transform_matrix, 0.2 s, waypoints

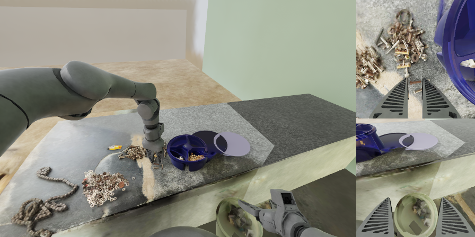R 352 -297 11, 71 1 -71, 1 -100 0, 119. L 560 144 20, 0 0 -100, -30 -96 0, 36. Base. Camera 39 24 638, 84 0 -55, 0 -100 0
right matrix: 0.708 0.005 0.706 0.352 0.002 -1.000 0.006 -0.297 0.707 -0.003 -0.708 0.011; gripper: 0.119
left matrix: 0.955 -0.296 -0.001 0.560 -0.296 -0.955 0.000 0.144 -0.001 0.000 -1.000 0.020; gripper: 0.036
base: 0.000 0.000 0.000

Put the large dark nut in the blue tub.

right matrix: 0.709 0.005 0.705 0.352 0.003 -1.000 0.004 -0.297 0.705 -0.001 -0.709 0.011
left matrix: 0.956 -0.292 -0.004 0.559 -0.292 -0.956 0.004 0.145 -0.005 -0.003 -1.000 0.034; gripper: 0.032
